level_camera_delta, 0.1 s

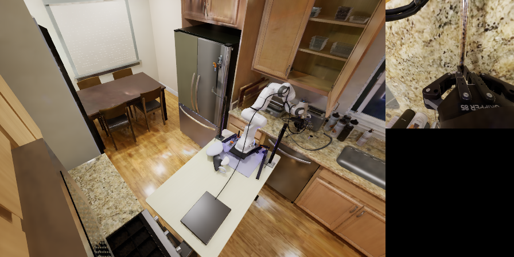R 1177 1325 1520, 12 97 -20, -44 24 87, 13. Camera 1382, 0 65 76, 100 0 0

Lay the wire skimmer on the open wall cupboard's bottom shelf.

R455399506498477498487
